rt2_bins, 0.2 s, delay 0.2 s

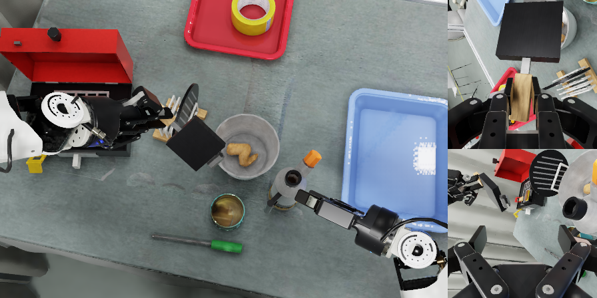R 358 -142 237, 31 92 -25, 26 -33 -91, 87. L 425 125 301, 44 -57 -69, -50 49 -72, 23. Camera 156 -42 1052, 30 6 -95, 21 -98 0

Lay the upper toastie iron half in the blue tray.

0 124 141 129 161 145 137 0 124 114 124 103 122 101 255
